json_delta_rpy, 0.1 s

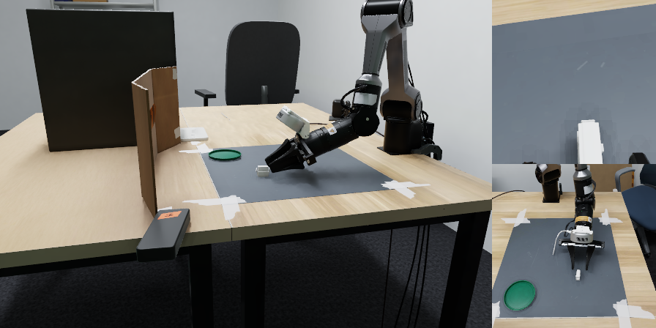R 395 136 31, 91 -6 -41, -6 -100 1, 35. Camera 622 932 300, -19 -93 -31, -98 20 0

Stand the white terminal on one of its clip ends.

{"arm": {"position": {"x": 2.8, "y": -0.2, "z": -0.9}}}
